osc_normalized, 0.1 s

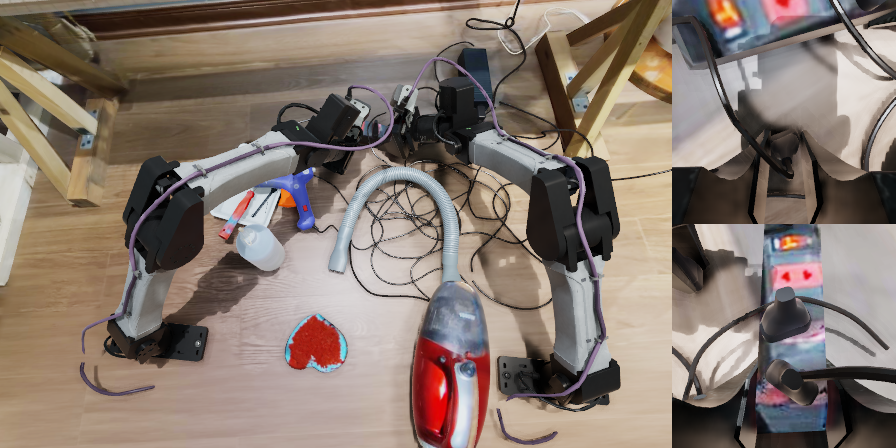R 517 -51 19, 20 90 -38, 98 -22 0, 44. L 448 53 20, 53 -26 -81, -45 -89 -2, 24. Camera 58 -3 720, 31 7 -95, 9 -99 -4

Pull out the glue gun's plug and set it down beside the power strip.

[0.011, -0.013, 0.002, -0.007, 0.002, -0.016, 1.00, 0.000, 0.000, 0.000, 0.000, 0.000, 0.000, 1.00]
